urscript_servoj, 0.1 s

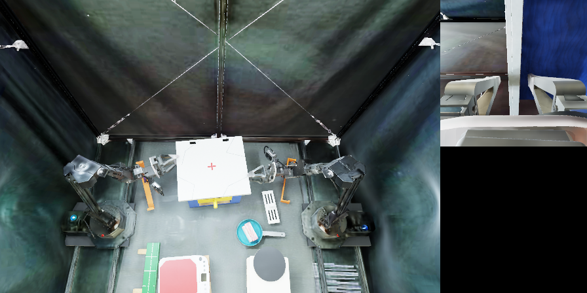R joints -59 14 54 115 81 -70, 176 -125 148, -10 99 0, 1 0 100, 38. L joints 64 11 64 46 -80 80, 254 185 150, 34 -94 1, 1 -1 -100, 36. Camera -223 18 1238, 45 -2 -90, 0 -100 2
servoj([-1.0254, 0.2525, 0.9467, 2.0075, 1.4144, -1.2303]) # right
rq_move(97) # right
servoj([1.1238, 0.1896, 1.1207, 0.7963, -1.3997, 1.3958]) # left
rq_move(102) # left

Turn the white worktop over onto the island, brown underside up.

servoj([-0.9998, 0.2669, 0.9252, 2.0339, 1.4043, -1.2221]) # right
rq_move(94) # right
servoj([1.1006, 0.2006, 1.1039, 0.7713, -1.3867, 1.3924]) # left
rq_move(100) # left
